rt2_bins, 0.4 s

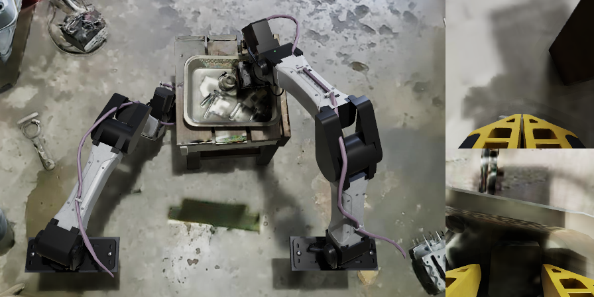R 455 -126 25, 32 7 -95, 19 -98 -1, 46. L 499 122 -304, 61 -18 -77, -27 -96 0, 0. Camera 1 5 976, 26 -5 -96, 0 -100 5

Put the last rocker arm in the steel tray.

0 132 130 157 132 120 129 131 137 130 154 125 123 128 255
